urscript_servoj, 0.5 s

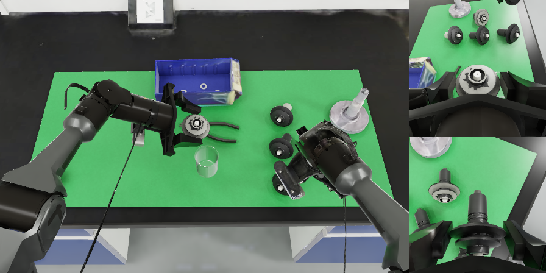R joints 21 95 -69 -23 64 -85, 333 -258 124, 23 -31 -92, -90 -43 -8, 65. L joints -14 118 -93 -57 61 -77, 419 26 163, 11 -78 -61, -99 -3 -14, 65. Camera -2 -5 849, 50 1 -87, 0 -100 -1
servoj([0.3624, 1.6631, -1.1979, -0.3972, 1.1222, -1.4900]) # right
rq_move(62) # right
servoj([-0.2437, 2.0670, -1.6151, -1.0014, 1.0584, -1.3384]) # left
rq_move(61) # left

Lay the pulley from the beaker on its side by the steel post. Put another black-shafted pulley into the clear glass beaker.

servoj([0.3577, 1.6776, -1.1418, -0.5509, 1.1105, -1.4920]) # right
rq_move(184) # right
servoj([-0.2597, 2.0493, -1.6314, -1.1290, 1.1023, -1.4084]) # left
rq_move(182) # left
